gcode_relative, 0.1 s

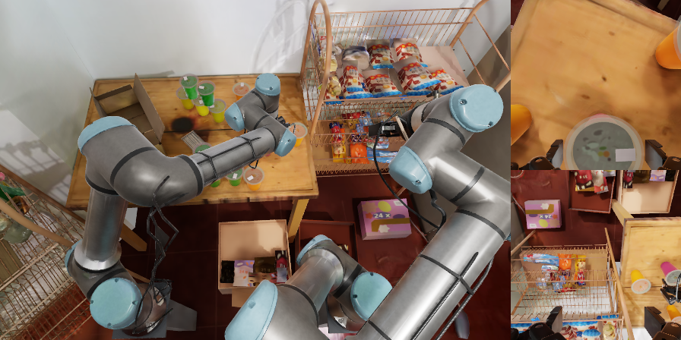R 371 -385 408, 47 1 -88, -1 100 1, 88. L 576 -80 78, 1 0 -100, -42 91 -1, 87. Camera -91 -28 1066, 48 -1 -88, -2 -100 0

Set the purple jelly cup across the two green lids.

T2 G91 G1 X0.0 Y0.0 Z0.0 A0.0 B0.0 C0.0 S83.2
